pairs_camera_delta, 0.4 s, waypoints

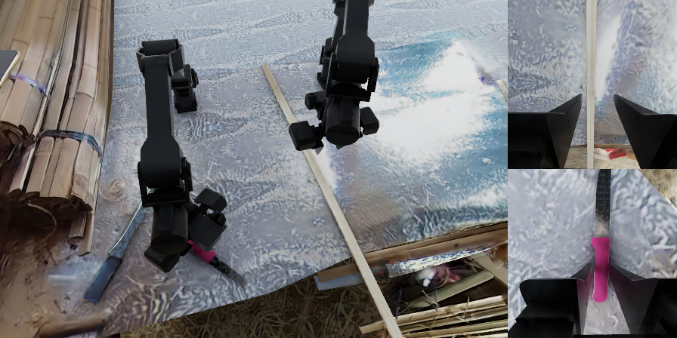R -123 164 733, 14 67 73, -57 65 -49, 20. L 172 -49 788, 0 53 85, 96 -23 14, 48. Camera 690, 0 -62 -78

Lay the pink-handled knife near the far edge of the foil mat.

R: position x=+0 y=-7 z=-8 rotation rx=-0.4 ry=+0.0 rz=+0.0 grip=+29 | L: position x=+0 y=+0 z=+0 rotation rx=+0.0 ry=+0.0 rz=+0.1 grip=+1
